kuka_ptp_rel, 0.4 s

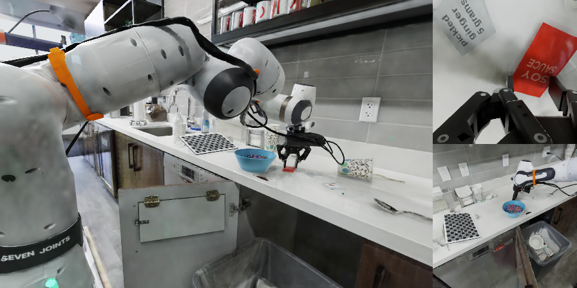R joints -16 66 32 -52 -21 124 -40, 838 36 14, 18 17 -97, -70 71 -1, 46. Camera 14 -430 290, 63 74 -21, 77 -64 3

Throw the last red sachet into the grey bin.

PTP_REL {A1 -2.23, A2 1.35, A3 3.19, A4 0.86, A5 0.41, A6 -1.70, A7 -10.87}
GRIP(45.1)
